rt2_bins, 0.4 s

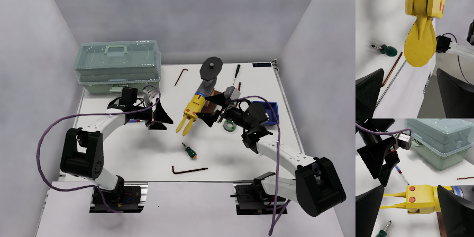R 288 -65 256, 48 87 11, 87 -48 -3, 81. L 262 85 157, 8 -91 -40, -15 -41 90, 81. Camera -167 25 946, 50 2 -87, -1 -100 -2

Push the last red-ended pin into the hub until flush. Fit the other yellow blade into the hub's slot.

0 128 127 129 128 129 128 0 127 137 133 128 128 128 0
